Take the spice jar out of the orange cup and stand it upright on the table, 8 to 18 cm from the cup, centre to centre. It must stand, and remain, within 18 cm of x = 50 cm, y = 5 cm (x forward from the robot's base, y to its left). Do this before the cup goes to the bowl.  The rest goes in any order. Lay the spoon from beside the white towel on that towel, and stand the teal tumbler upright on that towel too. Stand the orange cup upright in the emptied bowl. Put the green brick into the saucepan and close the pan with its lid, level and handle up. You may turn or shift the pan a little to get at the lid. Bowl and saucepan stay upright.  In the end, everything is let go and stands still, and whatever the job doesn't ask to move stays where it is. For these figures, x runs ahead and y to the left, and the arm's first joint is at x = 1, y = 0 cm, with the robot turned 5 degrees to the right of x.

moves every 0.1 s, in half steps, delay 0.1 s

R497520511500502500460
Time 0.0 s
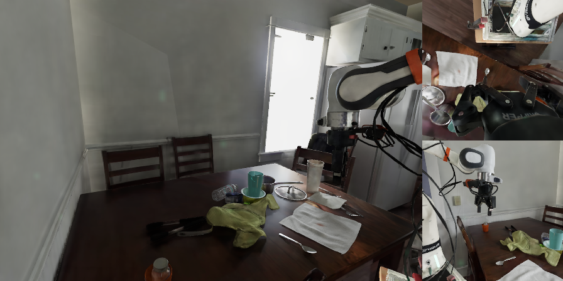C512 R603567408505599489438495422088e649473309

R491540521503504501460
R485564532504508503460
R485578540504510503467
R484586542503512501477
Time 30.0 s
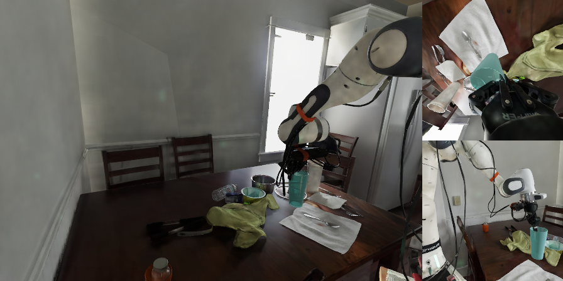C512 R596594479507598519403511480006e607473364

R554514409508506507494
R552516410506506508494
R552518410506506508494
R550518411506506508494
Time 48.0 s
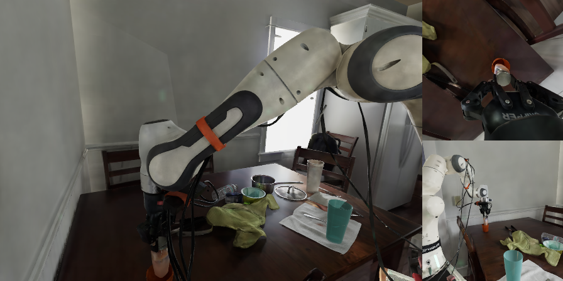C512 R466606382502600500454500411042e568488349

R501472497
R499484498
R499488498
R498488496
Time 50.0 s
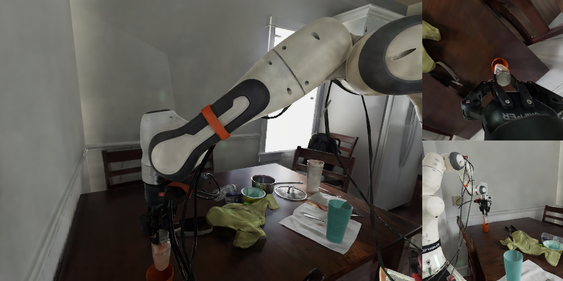C512 R468601381501600500455500411042e572485348

R583500513
R591498514
R595498514
R592508513
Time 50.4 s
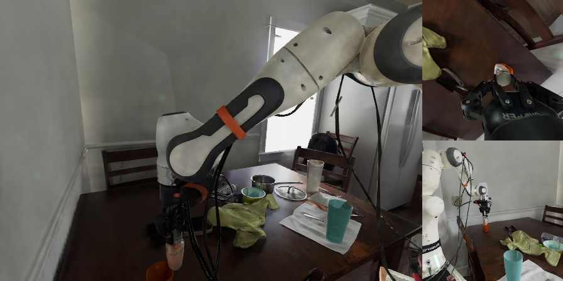C512 R480602383501600500453500412042e578480348

R590518512
R577538509
R565554509
R545566508
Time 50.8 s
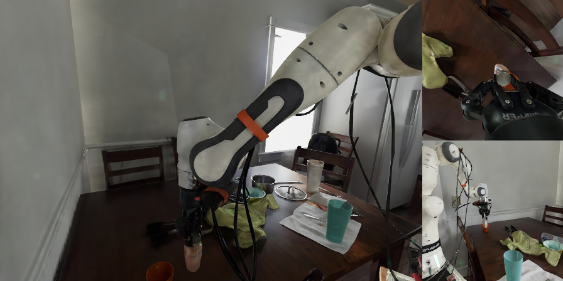C512 R491606385501600500453501412042e583477347

R527568509
R511556508
R501552511
R495548512
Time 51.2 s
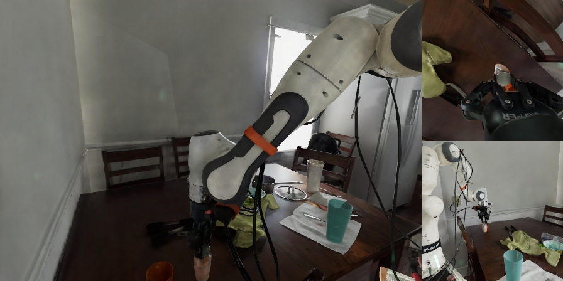C512 R497615384501600500454501411042e583477348

R491544514
R491536514
R491532514
R491528514
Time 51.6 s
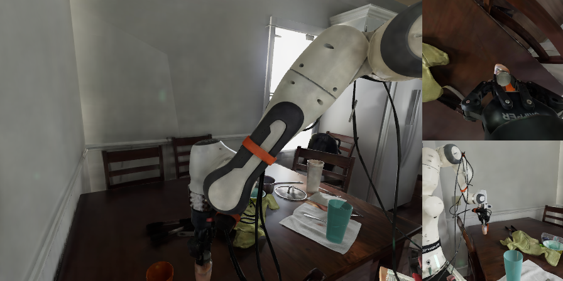C512 R497620384501600500454501411042e580479349

R490528512
R490524512
R490526512
R490526512
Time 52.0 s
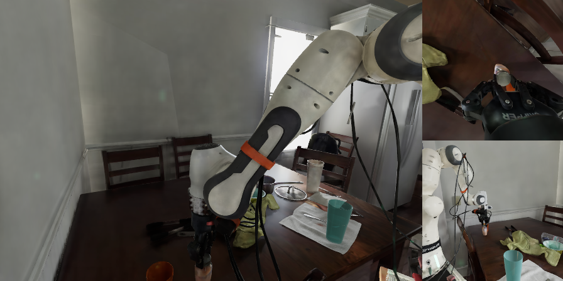C512 R497622384501600500454501411042e579480349

R490522512
R490518512
R490512512
R490510512
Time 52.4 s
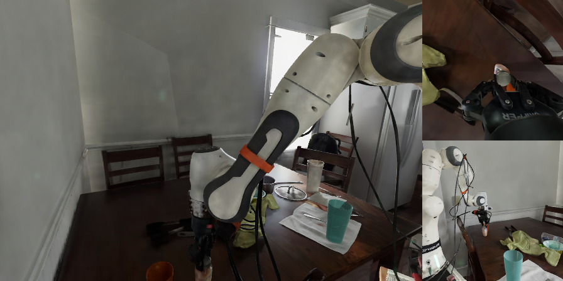C512 R497624384501600501454501411042e578481350

R490508512
R489506508
R489504506
R492502502
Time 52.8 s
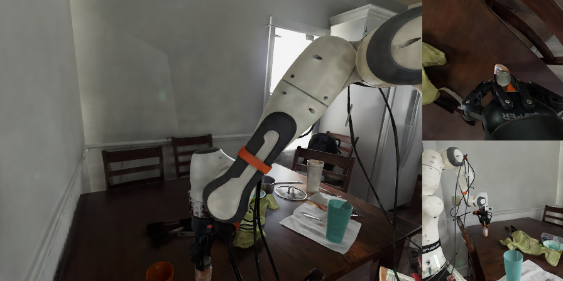C512 R497625386501600500455501411042e577481350

R495500498500500500522
R499500498500500500522
R503500496500500500522
R503500496500500500515
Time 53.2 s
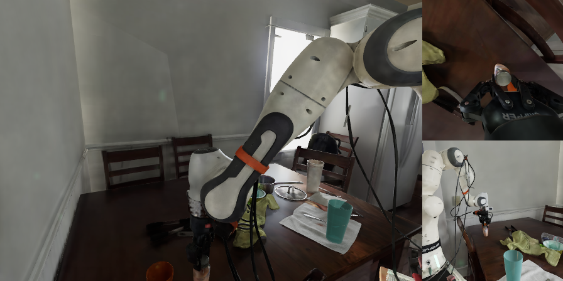C512 R496625386500600500455500411054e576482351

R503500496500500500505
R503500496
R503500496
R503500496
R504500498
R504500498
R504500498
R504500500
R504500500
R504500500
hold
